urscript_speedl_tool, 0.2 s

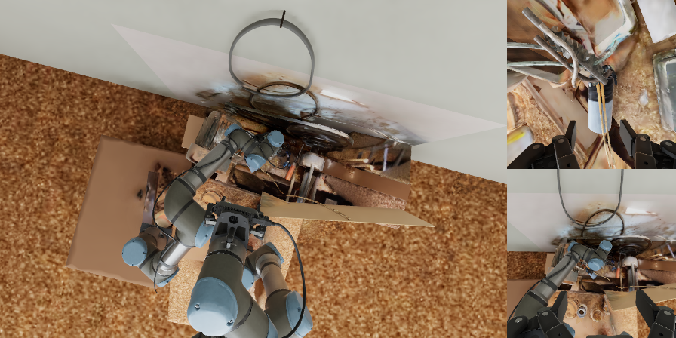R -26 667 -60, 13 87 47, 97 -2 -23, 88. L 18 1397 101, -30 92 -25, 79 39 47, 59. Camera 1488, 1 100 4, 100 -1 0

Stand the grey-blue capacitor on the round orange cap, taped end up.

speedl(in_tool([0.000, 0.000, 0.000, 0.00, 0.00, 0.00]), a=5) # right
rq_move(0) # right
speedl(in_tool([-0.001, 0.004, 0.022, -0.06, 0.11, 0.00]), a=5) # left
rq_move(84) # left
